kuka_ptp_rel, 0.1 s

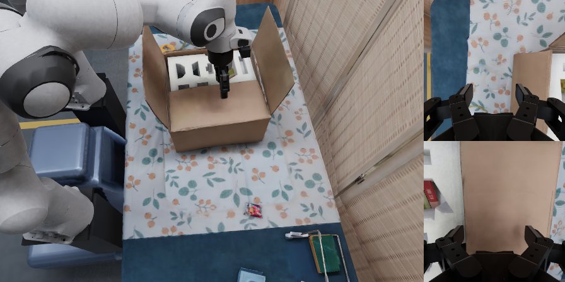R joints 30 20 7 -104 -16 116 -5, 520 73 210, 4 -23 -97, 7 -97 23, 85. L joints 29 1 -18 -119 10 129 -43, 570 387 298, 12 15 -98, 7 -99 -15, 59. Camera 440 -503 971, 4 45 -89, 100 -8 0

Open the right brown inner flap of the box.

R: PTP_REL {A1 -0.02, A2 -0.02, A3 0.00, A4 -0.14, A5 0.05, A6 0.22, A7 -0.02}
L: GRIP(60.0)
